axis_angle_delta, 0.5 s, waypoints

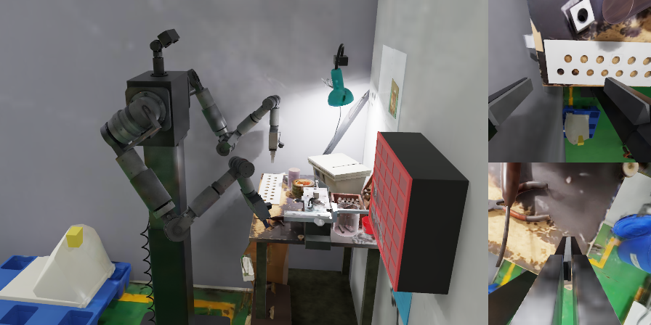R 446 -170 44, 37 18 -91, 42 -91 -1, 0. L 449 422 120, -1 1 -100, -1 -100 -1, 80. Camera 516 -1714 871, -10 93 -34, 99 10 0

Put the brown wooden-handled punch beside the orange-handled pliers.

right position: -0.5 2.8 1.3; rotation: -0.27 0.86 0.43 2.3; gripper: 2.8
left position: 0.0 0.0 0.0; rotation: 0.72 -0.60 0.34 0.1
